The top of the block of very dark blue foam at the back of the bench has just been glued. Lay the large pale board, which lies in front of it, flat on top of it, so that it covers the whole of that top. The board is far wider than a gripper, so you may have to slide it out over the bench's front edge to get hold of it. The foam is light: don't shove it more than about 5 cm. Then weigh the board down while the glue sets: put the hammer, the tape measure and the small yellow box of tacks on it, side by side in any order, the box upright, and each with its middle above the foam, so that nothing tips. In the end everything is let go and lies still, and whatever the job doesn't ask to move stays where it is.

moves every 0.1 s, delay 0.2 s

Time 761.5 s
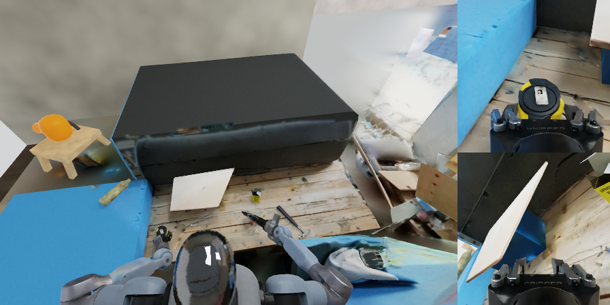C545 R517808411429534561558578523042e602741290 L381817383466565568590500544072e351719279

R531506494501497493500 L506471509
R540507494501497491500 L505463514
R525505497501499495500 L506476510
R524505495501498495500 L507478513501502500490
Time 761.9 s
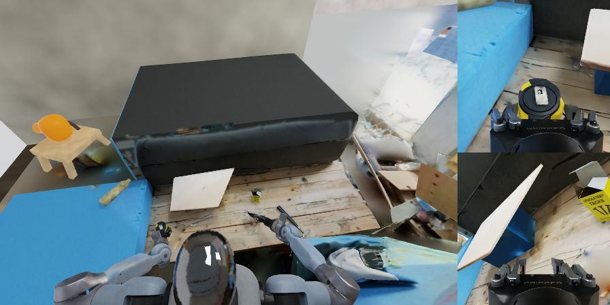C545 R529809410430539560564572527042e606737289 L383807385467565568590500543072e350714279

R529506494501497493500 L508475517
R541508495501497491500 L508467523e501502501
R525504497501498495500 L507477516502501500490e501504499
R525505496501499494500 L510484518
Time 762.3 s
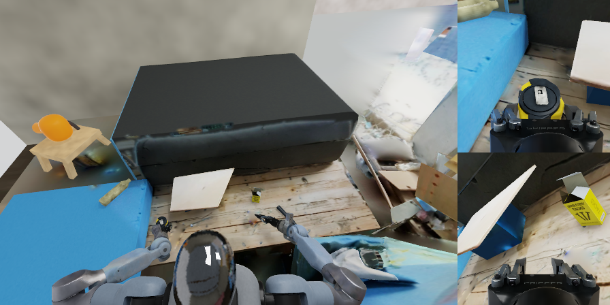C545 R540811408432545558569565532042e610732288 L385798391468565569591501542072e350713281

R530506494502497493500 L512488522500502500490
R539506494502497491500e507489495 L513482531
R527505496500499495500e504495495 L507486522
R525503496501499495500 L509492523501501499490
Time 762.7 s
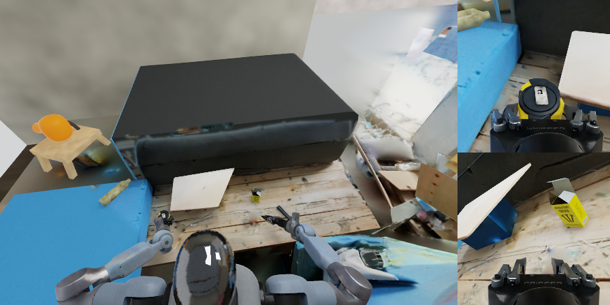C545 R551813407434550556574556536042e613727288 L389792399470565569592501540072e351717284

R532505494502497493500 L511496528
R541506494502497491500 L513494535501502500490
R527505496501499495500 L508495523
R525504496501499495500 L507496523e511517510
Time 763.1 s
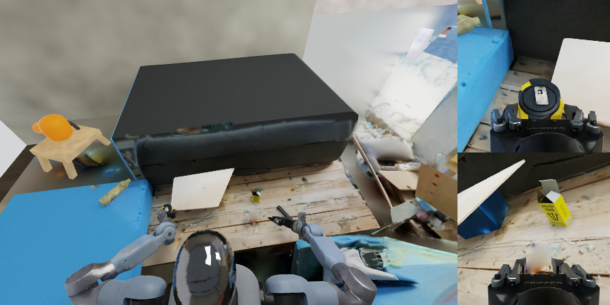C545 R563814405437555555578548540042e614724287 L393791409471565570593500538072e355723289

R530506494501497493500 L511498528501501500490e515521515
R540506495501497491500 L514497533
R527503497501499495500 L507497522
R526503496501499495500 L509497523501501500490
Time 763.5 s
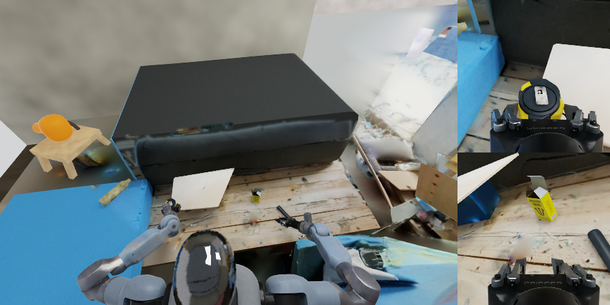C545 R574816403441560553580540544042e616721287 L397791419472565571593500537072e360729295

R531505494502497493500 L511498528
R540506494502497491500 L514497534501502499490
R527504496501499494500 L509497523
R526503496501498495500 L507498522e514510514
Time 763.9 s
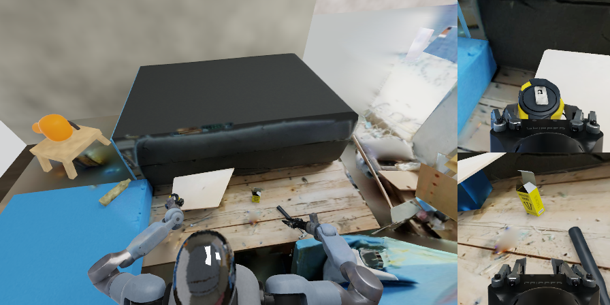C545 R586818402445564553582531548042e617719287 L401790429474565571594499535072e365734302

R531504494502497493500e500500498 L511498528500501500490e519512519
R540506494502498491500e501499498 L515497534501502500490
R526503496501499495500 L507495523
R521507499501498494500 L508498522
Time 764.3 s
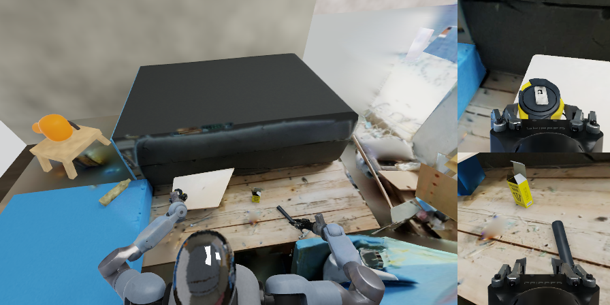C545 R597819400450569553583521552042e617718287 L405790439475565572594500534072e371737309

R521510501502496492500 L511499526500501500490
R521511501502497492500 L513497527
R517509501502498494500 L508496522
R511505500501499497500 L505498514
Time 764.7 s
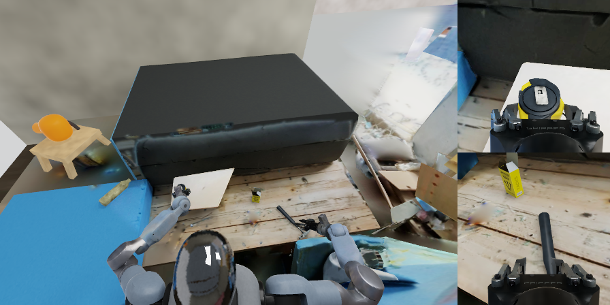C545 R605822400455572552582512556042e617718288 L408790447475565572594500533072e376738316

R503507502501499497500 L505498511501501500490
R498508504501499497500 L505498511
R495509504501499498500 L506497511
R497507503500499498500 L506497509
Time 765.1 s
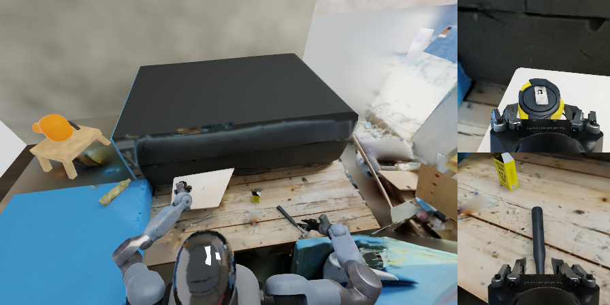C545 R608825401458574553582506557042e616719289 L409790452475565572595500533072e380738320

R498506503500499498500 L505498508
R498506504501499498500 L505498508500501500490
R498507503 L505497509
R499506502500499498500 L505497508
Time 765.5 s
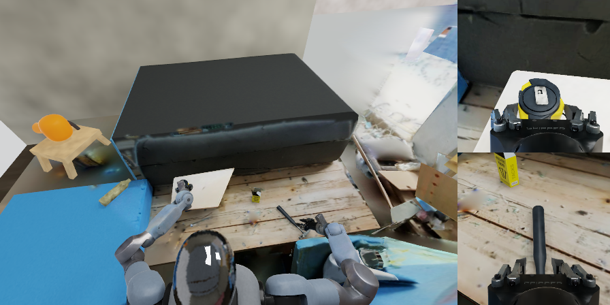C545 R606828403459575552581503558042e615721291 L410791455476565572595500532072e381738322

R501503500 L504498505
L503498502e498496502
L503497502e497496502
L501496502
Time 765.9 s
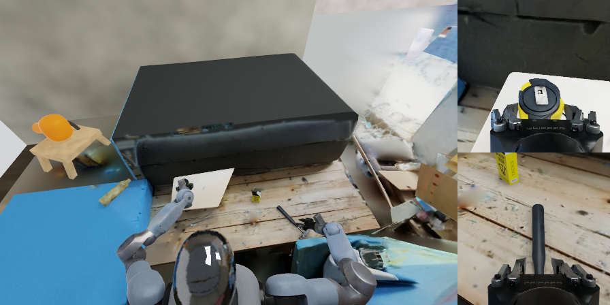C545 R606829404460576552581501559042e615722291 L411791456476565572595500532072e382738324

L501496502
L501498501
L501498501
hold
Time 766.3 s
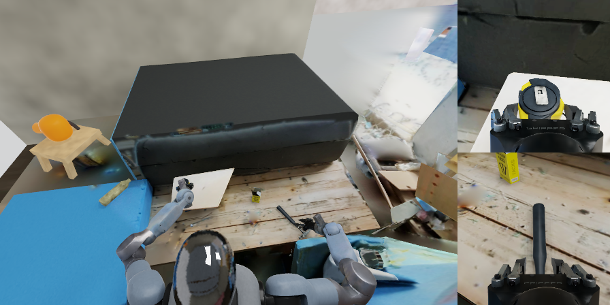C545 R606829404460576552581502559042e615722291 L411790457476565572595500532072e382737324

hold
hold
hold
hold
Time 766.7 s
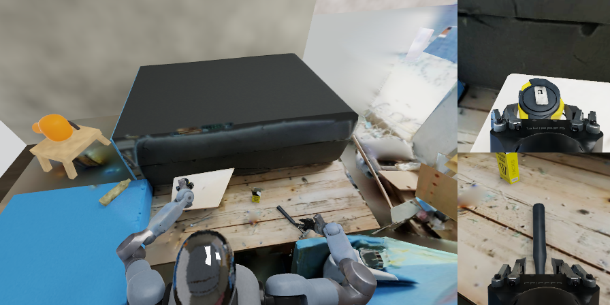C545 R606829404460576552581501559042e614724293 L412790457476565573595500532072e382737324

hold
R497507505 L500507500
R494515510 L500514500500501500490
R490522513 L500521499
R491523513500501501500 L501524498
R494519511 L501520498
R496516508 L501516498499501499490
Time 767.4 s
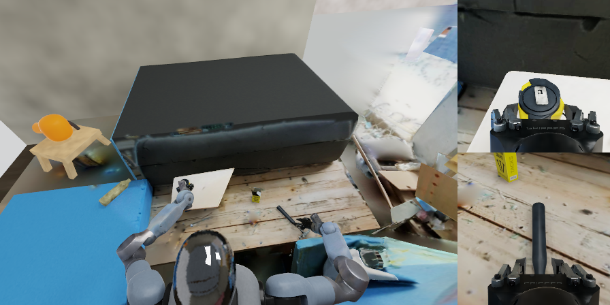C545 R603836409460575553581501559042e610728296 L411795457477564573595500531072e383738324

R497511506 L500511499
R497509504 L500509499
R498506501500500500460 L500506499500500500517
R499503500500500500460 L501504498500500500517
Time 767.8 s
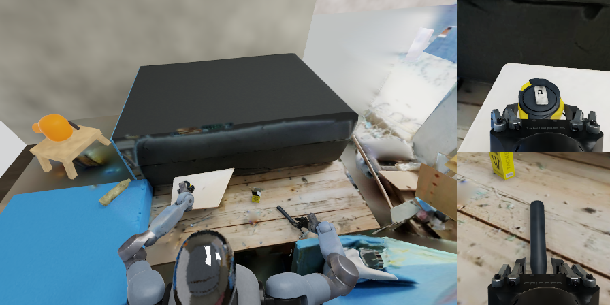C545 R601841412461575553581501558042e607732301 L411799457478565573595499530072e383739323

R500502499499500500470 L502503498499500500515
R500502499499500500472 L502503498499500500506
R499502499499500500472 L503498492
R499502499500499500472 L505493487
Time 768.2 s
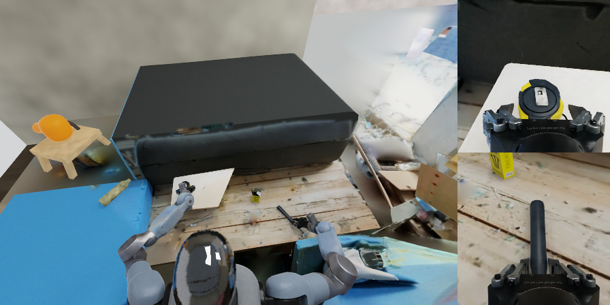C545 R601841412460575553581502558029e606733301 L411799457477564573595499530088e383739323

R499490499 L506486480
R499478499 L506482475
R496466502 L504482476
R491460507 L501484479
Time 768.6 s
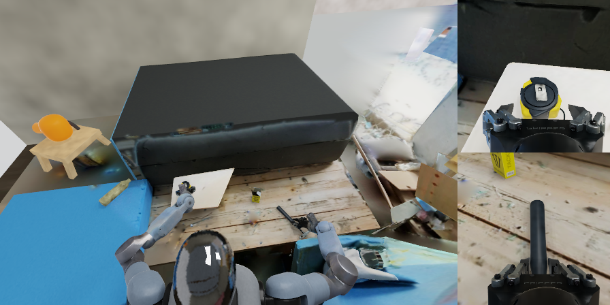C545 R601839410461576551581502559029e608730300 L413794450477565573595499531088e380738320

R487461506 L498487482
R480465507 L496488482e490500486
R475467509 L493488482
R472468509 L492488482
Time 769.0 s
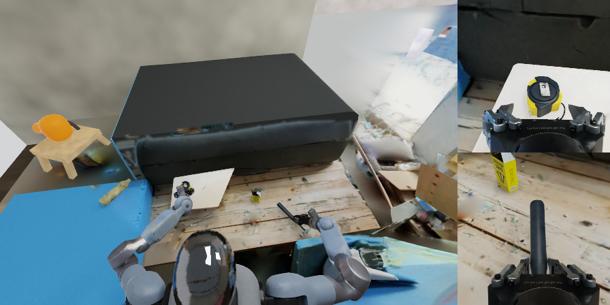C545 R599826412461576552581502558029e613724295 L412787443477565573595499530088e374737315

R472468510e503495495 L491488482
R472469510e502497496 L492488482
R471470510501498501490 L491488483
R471470509 L491488483
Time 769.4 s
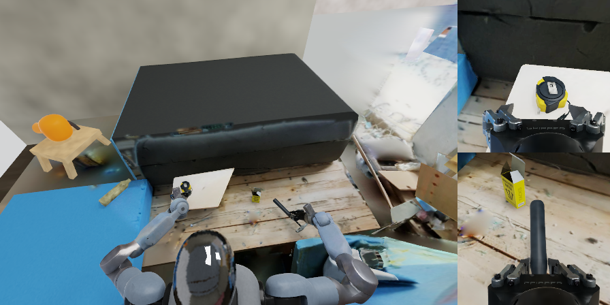C545 R589815414461576552581502558029e615720293 L409782436478565573595499531088e369735309

R473468511 L491488482
R473467511 L491488482
R473468511502498501490 L492488483
R476471510 L492490484
